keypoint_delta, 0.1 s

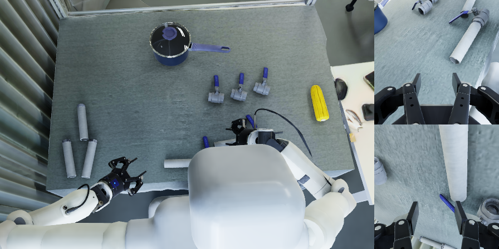R 141 1189 372, -43 83 34, -3 37 -93, 52. L -188 1183 258, 54 60 59, 56 27 -78, 54. Camera 1277, -1 94 33, 100 1 0

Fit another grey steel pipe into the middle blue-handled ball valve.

R500501526506501505504503496 L471500498493505507477506506
